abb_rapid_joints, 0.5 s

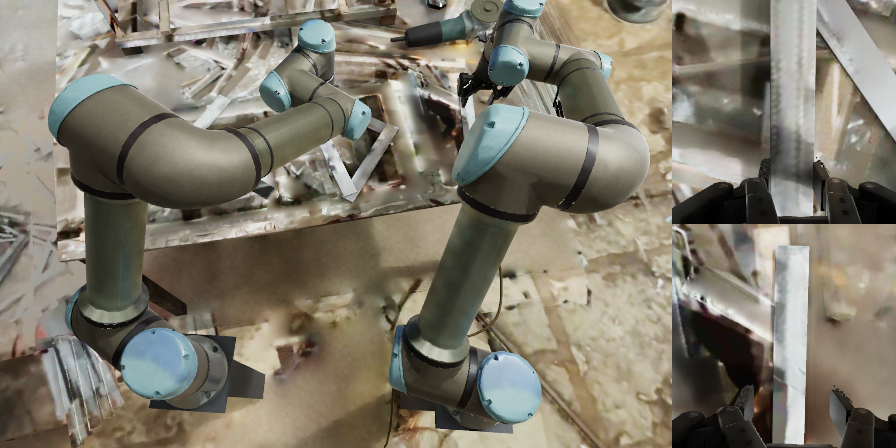R joints 76 -53 78 -115 -90 -195, 718 -338 81, 0 0 -100, 4 -100 0, 64. L joints 59 -57 90 -123 -90 -237, 629 77 49, -1 0 -100, 45 -89 -1, 36. Camera -47 -3 1017, 38 2 -92, 6 -100 1
T_ROB_R: MoveAbsJ [76.4,-53.2,78.1,-114.9,-89.8,-195.3], vmax, fine, tool0;
T_ROB_R: g_MoveTo 64.2;
T_ROB_L: MoveAbsJ [58.5,-57.0,89.8,-122.7,-90.3,-237.3], vmax, fine, tool0;
T_ROB_L: g_MoveTo 36.1;

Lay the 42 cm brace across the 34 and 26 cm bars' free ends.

T_ROB_R: MoveAbsJ [76.1,-53.7,81.4,-117.7,-89.8,-195.5], vmax, fine, tool0;
T_ROB_L: MoveAbsJ [58.1,-55.1,90.0,-124.9,-90.3,-237.7], vmax, fine, tool0;
T_ROB_L: g_MoveTo 0.0;
